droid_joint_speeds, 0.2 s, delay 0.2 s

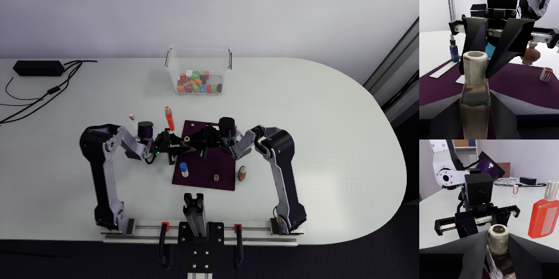R joints 32 124 50 54 -45 -16, 327 63 87, 18 95 -25, 98 -18 1, 23. L joints -11 122 39 41 59 37, 328 68 43, 21 -92 -34, -98 -22 -1, 27. Camera -135 -35 884, 50 1 -86, 0 -100 -1

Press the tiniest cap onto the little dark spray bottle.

[0.00, -0.03, 0.01, -0.05, 0.00, -0.01, 0.57, -0.01, 0.00, -0.02, 0.04, -0.01, -0.01, 0.49]
